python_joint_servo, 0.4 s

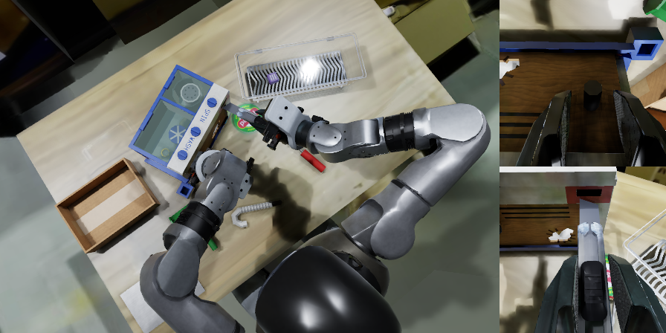R joints 61 -101 -45 -47 97 -2 -28, 273 -179 143, 84 19 -51, 22 -97 1, 21. L joints -119 17 -106 5 -1 14 -67, 305 -37 95, 42 10 -90, -22 97 0, 31. Camera 149 -13 835, 10 -12 -99, -76 -65 0
right.servo_j([1.066, -1.771, -0.781, -0.821, 1.697, -0.039, -0.483])
right.gripper.move(0.021)
left.servo_j([-2.085, 0.296, -1.854, 0.087, -0.022, 0.253, -1.163])
left.gripper.move(0.031)

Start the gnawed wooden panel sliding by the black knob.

right.servo_j([1.057, -1.775, -0.784, -0.814, 1.698, -0.051, -0.479])
right.gripper.move(0.000)
left.servo_j([-2.078, 0.292, -1.856, 0.085, -0.017, 0.253, -1.160])
left.gripper.move(0.032)
